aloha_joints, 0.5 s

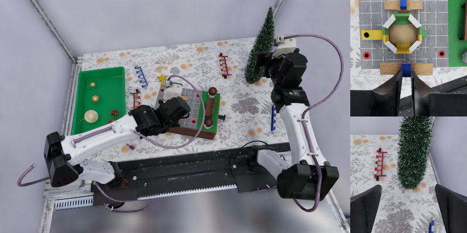R joints -11 54 50 -9 0 -9, 339 -372 288, 96 -18 -22, -15 -98 15, 85. L joints -68 78 67 -43 -32 -38, 195 28 190, 69 -26 -67, -33 -94 3, 14. Camera -167 44 881, 46 -3 -89, -11 -99 -2
[-1.190, 1.360, 1.177, -0.755, -0.566, -0.666, 0.16, -0.195, 0.949, 0.875, -0.151, -0.009, -0.153, 0.99]

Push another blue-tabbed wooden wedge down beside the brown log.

[-1.180, 1.375, 1.163, -0.752, -0.581, -0.676, 0.00, -0.192, 0.953, 0.870, -0.086, 0.043, -0.136, 1.00]
